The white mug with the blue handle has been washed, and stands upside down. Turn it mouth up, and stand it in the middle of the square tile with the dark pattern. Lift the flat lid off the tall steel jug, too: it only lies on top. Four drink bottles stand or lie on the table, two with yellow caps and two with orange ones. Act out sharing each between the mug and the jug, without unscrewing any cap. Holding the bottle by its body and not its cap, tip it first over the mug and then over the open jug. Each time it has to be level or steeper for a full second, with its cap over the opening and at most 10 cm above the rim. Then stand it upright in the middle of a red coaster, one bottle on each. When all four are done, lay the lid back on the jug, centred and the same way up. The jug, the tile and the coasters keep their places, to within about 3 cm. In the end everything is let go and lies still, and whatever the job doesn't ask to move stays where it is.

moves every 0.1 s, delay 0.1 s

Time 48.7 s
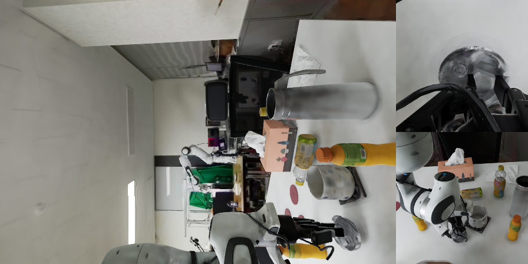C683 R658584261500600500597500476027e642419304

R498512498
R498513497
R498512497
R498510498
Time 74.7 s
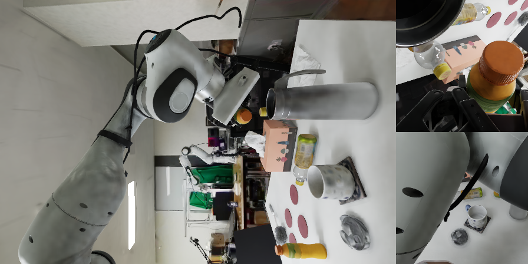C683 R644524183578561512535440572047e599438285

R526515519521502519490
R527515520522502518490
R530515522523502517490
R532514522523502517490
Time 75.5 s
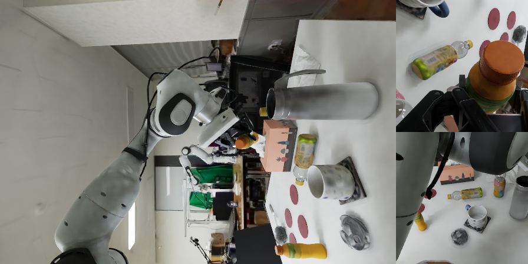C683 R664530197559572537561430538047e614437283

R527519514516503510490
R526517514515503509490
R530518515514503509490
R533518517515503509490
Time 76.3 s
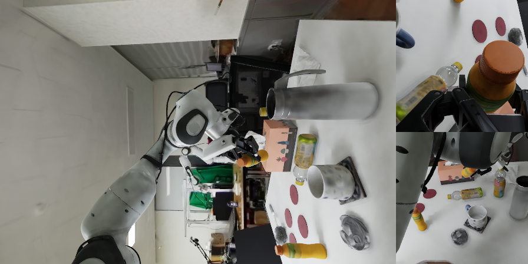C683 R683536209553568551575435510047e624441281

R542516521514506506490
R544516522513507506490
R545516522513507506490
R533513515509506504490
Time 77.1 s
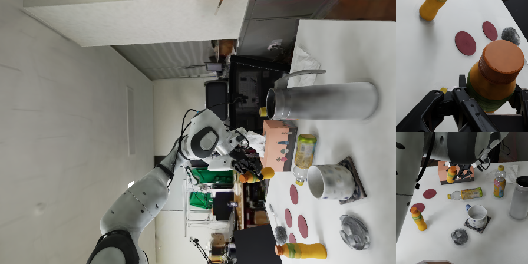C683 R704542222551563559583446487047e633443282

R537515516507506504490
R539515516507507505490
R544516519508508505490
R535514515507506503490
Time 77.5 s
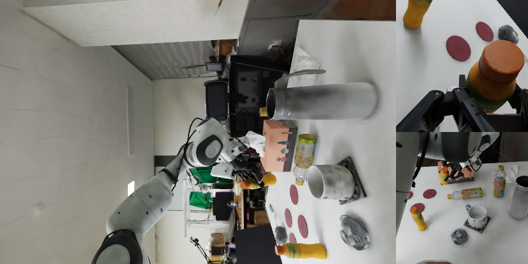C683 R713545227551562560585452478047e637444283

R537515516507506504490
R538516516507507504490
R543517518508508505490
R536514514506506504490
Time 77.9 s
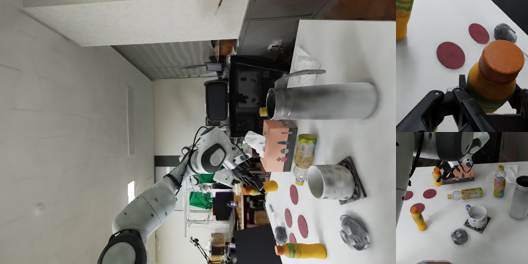C683 R723547233552561560585458469047e641445284

R537515516506506504490
R540515516506507505490
R544516519507508506490
R536514515506506504490
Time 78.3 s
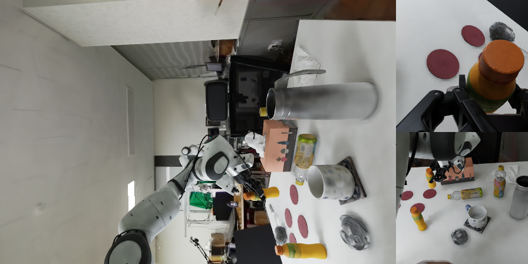C683 R733550238552561560586465462047e645446285

R538515516506506504490
R540516516506507505490
R544517518507508506490
R537515514506506505490
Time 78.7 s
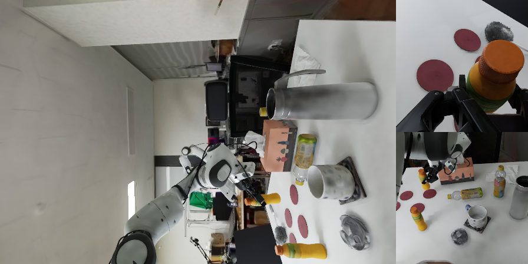C683 R741553243552561560585472455047e650447286

R539516515506506505490
R542516514506507506490
R547517515506508507490
R540515510505506504490
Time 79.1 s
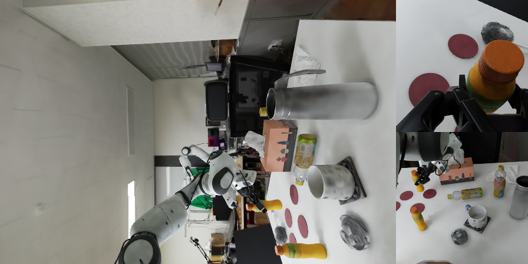C683 R751556250551562560584483448047e655449288

R542516512505506505490
R543517512506507506490
R544518512506507507490
R548519514505507506490
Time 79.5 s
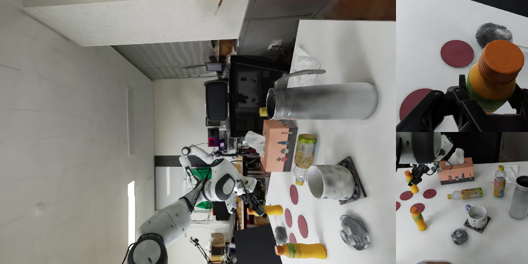C683 R759558254550563560582491443047e659452290

R547520514505506505490
R539518510504505504490
R535517507503503502490
R530516504
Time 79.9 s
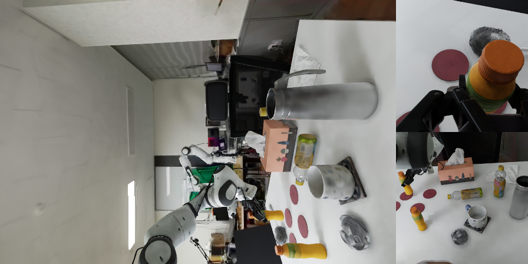C683 R771562260548564560578500438047e666457293

R527516502
R521514501
R519514501
R518514501
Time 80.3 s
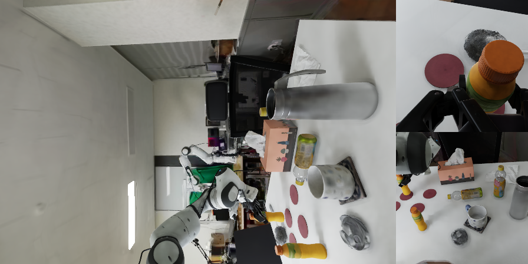C683 R776563261548564560578501437047e668461293

R518514501
R518514502
R517515502
R515516502
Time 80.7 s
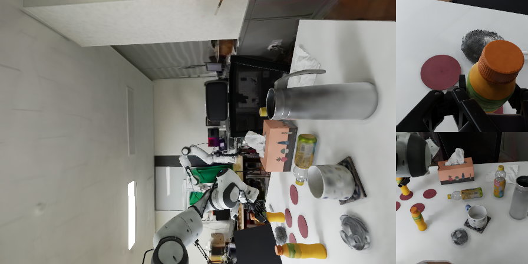C683 R779565262548563560577501437047e669464294

R513515501
R511513500
R510511500
R509509500
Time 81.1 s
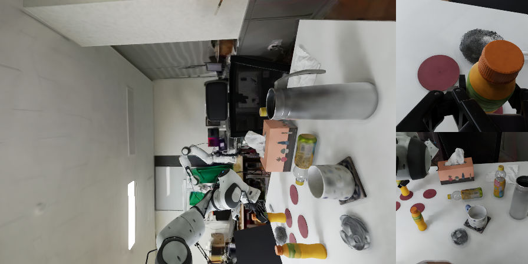C683 R780567262549563560577501437047e670467294

R509508500
R508507500
R506504498
R504500497
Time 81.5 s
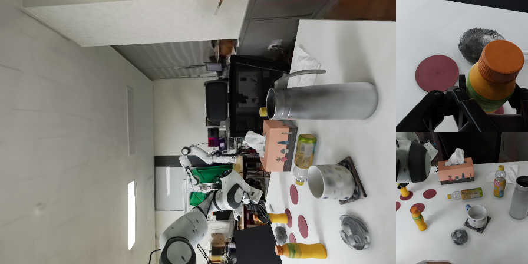C683 R781569263549563561577501436047e671470294

R502497497
R499496498
R498497500
R497498502
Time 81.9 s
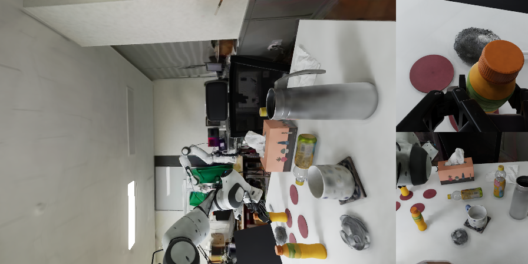C683 R783570262550563560577500436047e671472294

R497499503
R497499503
R497499502
R498499501
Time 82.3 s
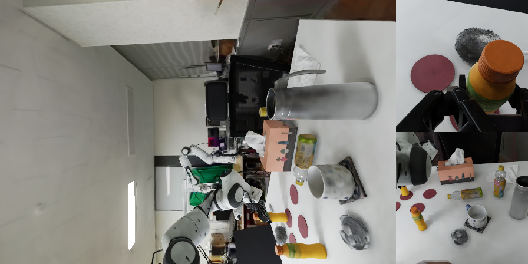C683 R783569262549563560577500437047e671472294

R498499501
R498499501
R498499501
R498499501
R498499501
R498499500
R498499500
R498498500
R499498500
R499498500
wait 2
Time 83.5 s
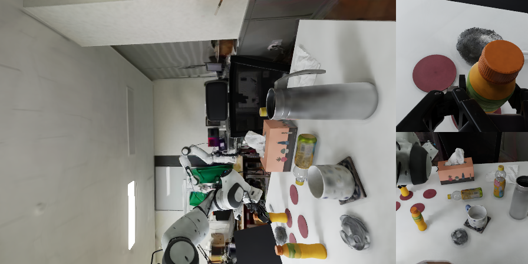C683 R782569262549563561577501437047e671471294

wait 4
R502503499
R503506498
R503508498
R504510498
R504511498
R504512498
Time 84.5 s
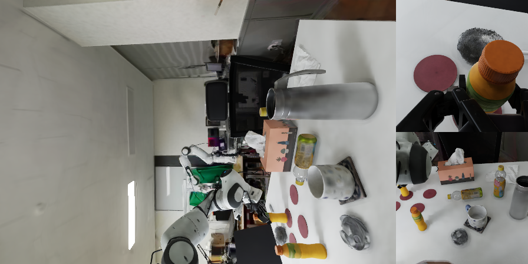C683 R782569263549563561577501437047e671471294

R505511497500500499538
R505510497499500499538
R506509496499500499538
R506508496499500499529
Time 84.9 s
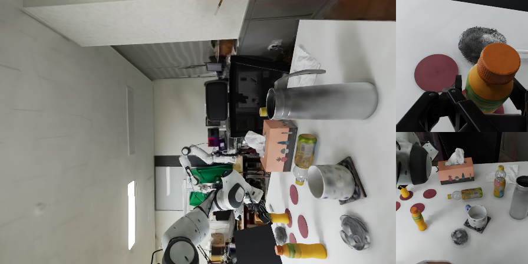C683 R782570263548563561578502437061e671471294

R505509496499500499518
R504510496499500499506
R504508497
R504505497
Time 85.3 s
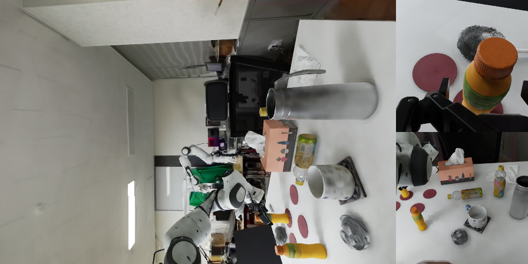C683 R782571263549563561577501437084e671473294

R504501498
R503498499
R501497501
R499498501
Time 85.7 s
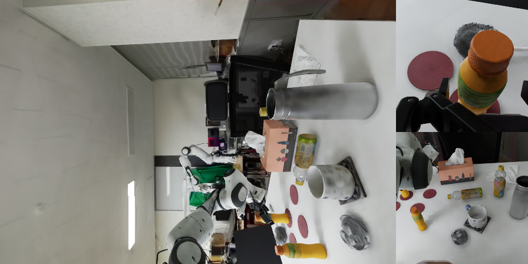C683 R783573262550563560577500436084e672476294

R498499501
R489497495500500503500
R481494488499499504500
R469493481497499508500
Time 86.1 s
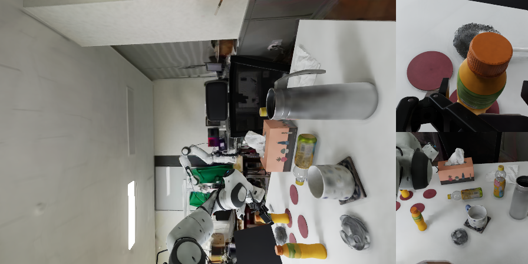C683 R783573261549563560578500437084e672475294

R460492475496499511500
R461491478497499511500
R458491479496500512500
R455494481495500513500
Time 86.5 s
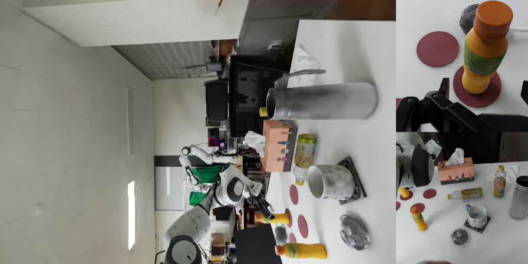C683 R774573254543570558579502439084e670473293

R452495481495501514500
R450495481494501515500
R449494481493502515500
R450493482492502514500
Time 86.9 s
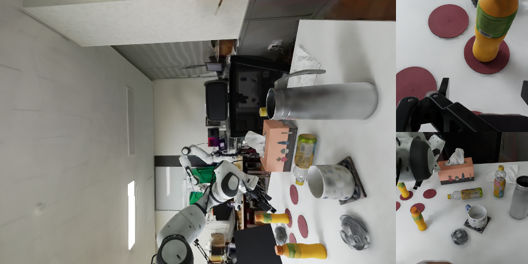C683 R763573246533578552579507439084e669468292

R450493482491503514500
R451494480489503514500
R454495482488503514500
R454495481487503514500
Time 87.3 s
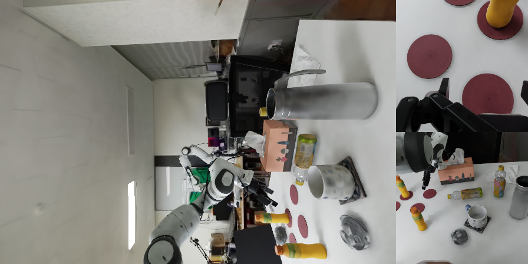C683 R750573239523586545578511439084e668461293

R453495481486504514500
R457494483487504512500
R455494482485504512500
R453494481484504512500
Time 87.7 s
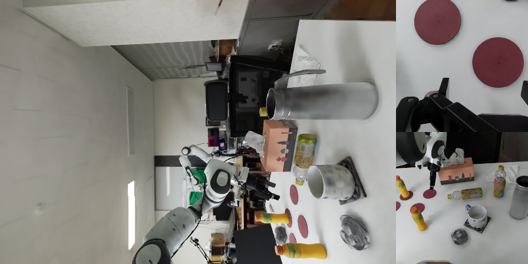C683 R739574231512594533576512436084e668455295

R458493485486503511500
R456493485485503511500
R454493483484503512500
R460493487486503510500
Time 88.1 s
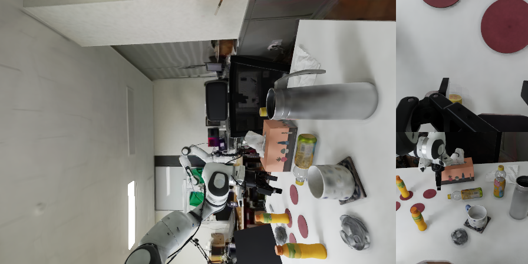C683 R728574224501598518575511435084e669450299

R458493486484503510500
R456493484482503511500
R462492489485503508500
R461493489485503509500
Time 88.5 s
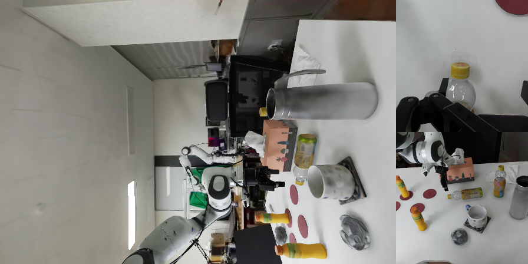C683 R718575217490600502574508433084e672447303

R460493489485502509500
R463492490486502508500
R466493492487502506500
R469493493488502505500
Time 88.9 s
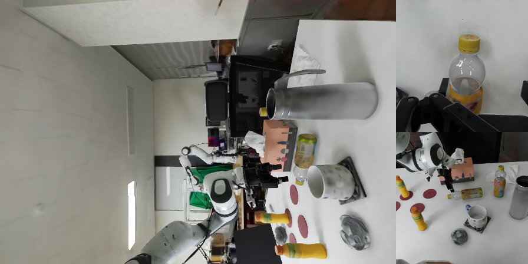C683 R711576213482598489574506433084e674446307

R471494493489502505500
R474494494490502504500
R480494497493502503500
R482495497494502502500
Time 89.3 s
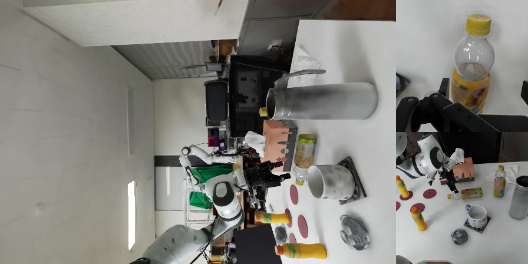C683 R705576210476595478574503433084e676446310

R483496496495502501500
R482496495494503501500
R481497494494503501500
R481498494494502502500
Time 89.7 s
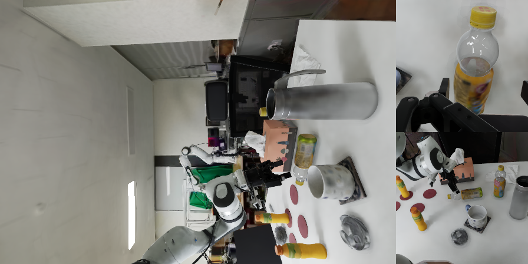C683 R703575209475594476575503433084e677445311

R483498495495502501500
R486498497496502501500
R488497498497503500500
R489496498497503500500
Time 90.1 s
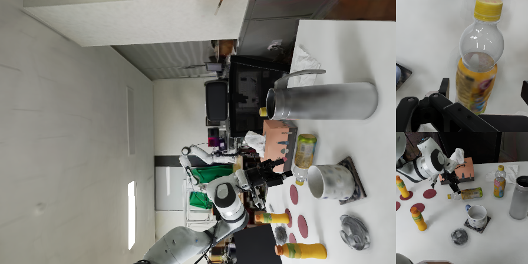C683 R700576208474593474575502434084e678446311

R490496498497503500500
R490496498497502500500
R491497499497502500500
R494498501
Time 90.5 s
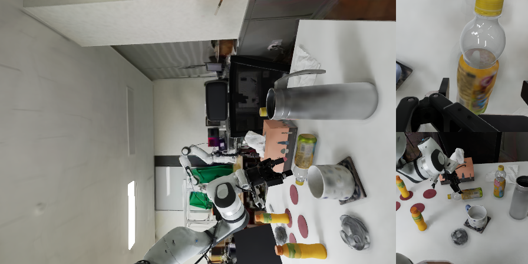C683 R699575207473592472574501433084e678446312

R497498502
R500498502
R501497501
R501497501
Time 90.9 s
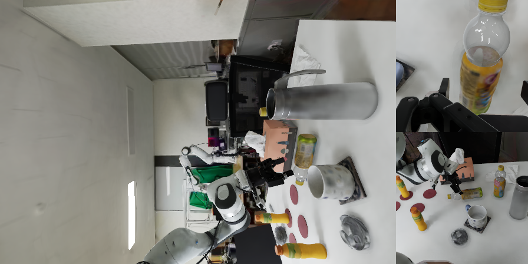C683 R698575208473592471573500432084e678446313

R500497500
R500498501
R500498501
R500498501
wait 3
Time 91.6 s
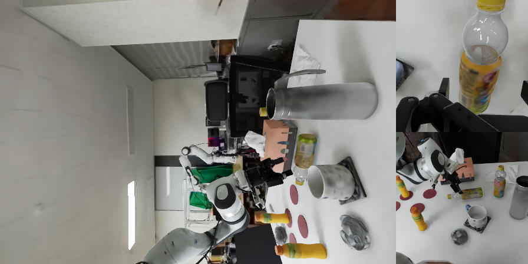C683 R698575207473592471573500432084e678445313

hold
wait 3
R498513496
R495523492
R493530489
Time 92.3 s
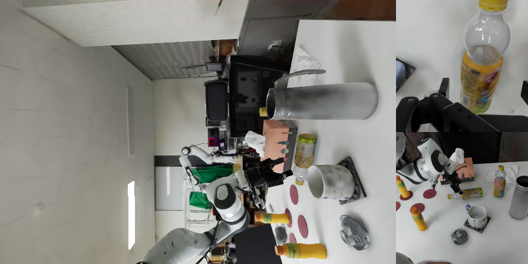C683 R697575208473592471573500431084e678445312

R493534485
R495534484
R498531483
R501527484
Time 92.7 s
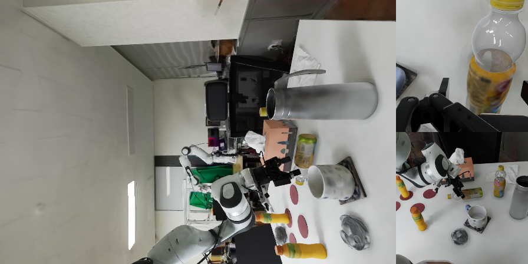C683 R694581208473592473572501431084e677448310

R502523485
R503521485
R502520486
R502520486
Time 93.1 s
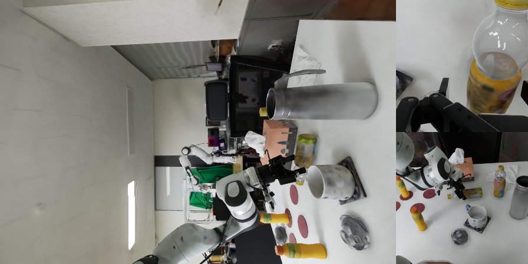C683 R693585206473592472572501431084e678451308

R502520487
R502518488
R503515489
R504513489
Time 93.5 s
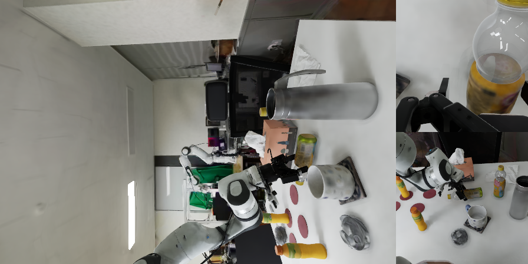C683 R692587205472592472572501431084e678453307

R504512490
R504512490
R504512491
R503512492
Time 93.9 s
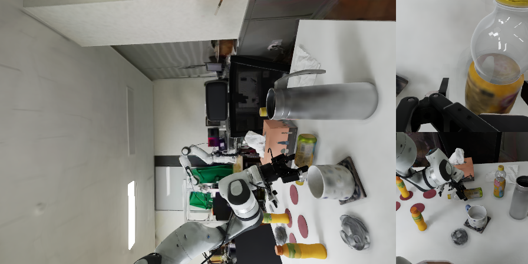C683 R693588204473592472572501431084e678454306

R502509494
R502505496
R502501499
R502498501
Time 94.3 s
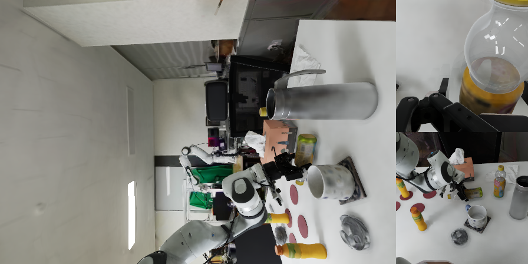C683 R693591202473592471573500432084e678458305

R501496502
R499497502
R499497503
R498497503
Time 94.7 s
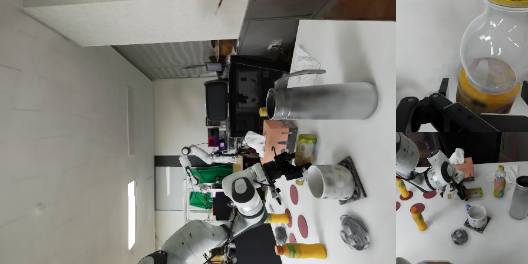C683 R694591202473592471573500432084e678458305

R498497503
R498497503
R498497503
R498497503
R498497503
R498497503
R498498503
R499498502
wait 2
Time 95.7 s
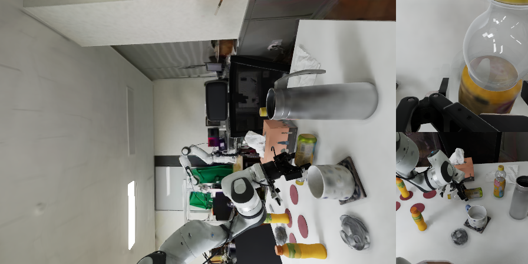C683 R693591202473592471573500432084e678457305

hold
hold
hold
hold
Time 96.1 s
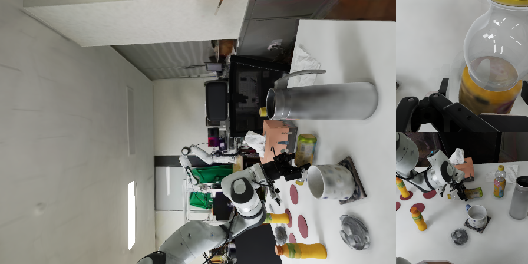C683 R693591203473592471573500432084e678457305

hold
hold
R500501499500501500460
R499501499500501500460
R500501499500501500460
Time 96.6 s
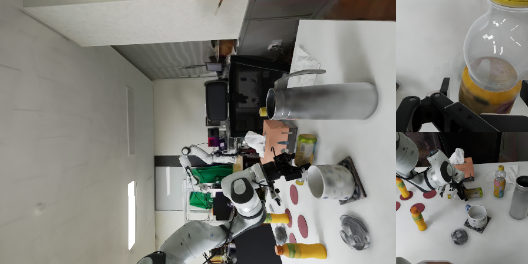C683 R693591203473592471573500432075e678457305

R500501499500501500460
R500501499500501500460
R500501499500501500460
R500501499500500500460
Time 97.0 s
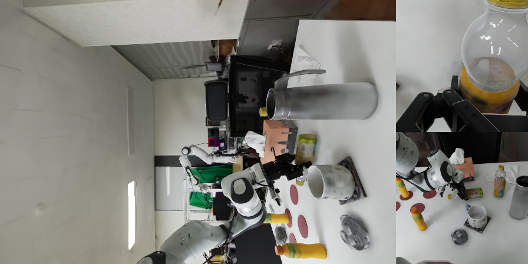C683 R693591203473592471573500432063e678457305

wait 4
R501489499
R501478499
R502461500503497496490
R503445502506493492490
R503435506510488487490
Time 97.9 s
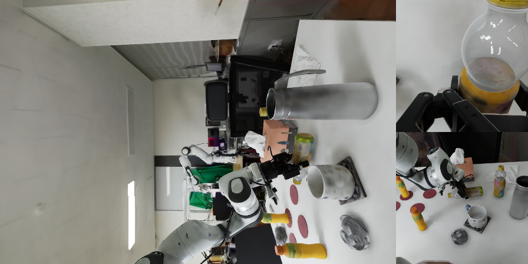C683 R694586201474592471573500432063e676454305

R501430511513485483490
R500429515513482482490
R499429517513480483490
R498432519511478484490
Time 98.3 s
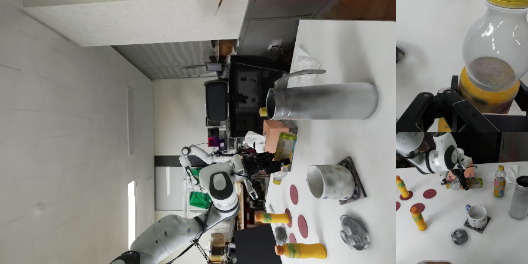C683 R694571201488597478580497441063e666440303

R498436520510477485490
R495440520507476487490
R492443519505475488490
R488446519503475489490
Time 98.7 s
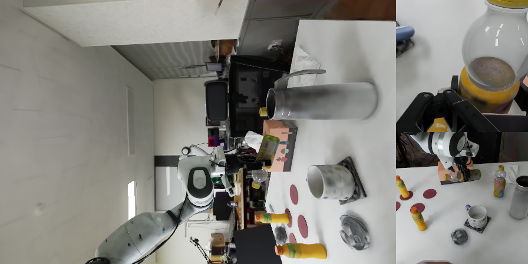C683 R693551205508599491592489461063e649424303

R485448520502474489490
R479454520499474489490
R474459520497474489490
R469472518495475490490
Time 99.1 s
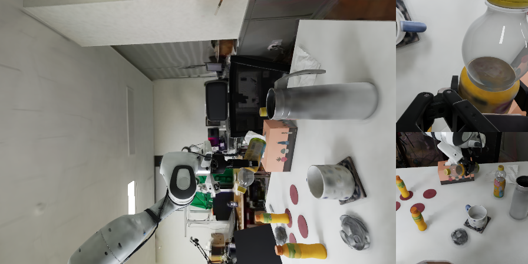C683 R689537209521598498597479486063e638416307

R466483518494475490490
R469498514492476490490
R472509511491476489490
R479516506489478489490
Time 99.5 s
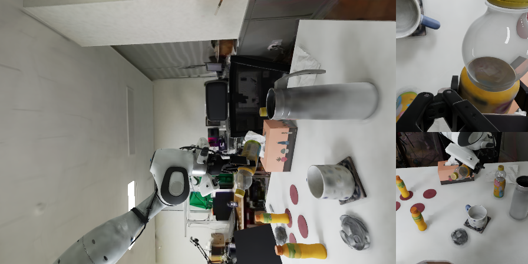C683 R680534214532595501594468512063e630411310

R484520501487479488490
R489522497486480488490
R492524494485481488490
R494525491485482487490
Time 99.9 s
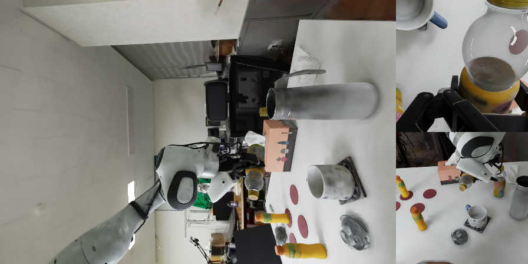C683 R675539217545589501583458537063e626411308

R496525490485482486490
R496524489485483485490
R497522489486484484490
R499520489487486484490
